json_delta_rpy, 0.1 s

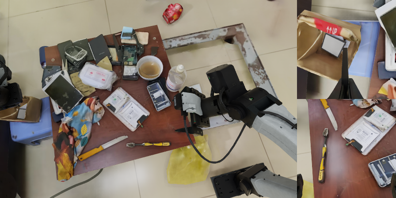R 264 -124 172, 14 72 -68, 98 -21 -2, 98. L 454 399 142, 16 14 -98, 9 -99 -13, 6. Camera 146 12 768, 31 -9 -95, -25 -97 1

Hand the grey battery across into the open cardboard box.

{"right": {"grip": 1.00}, "left": {"position": {"x": 0.0, "y": 2.3, "z": -0.5}, "grip": 0.00}}
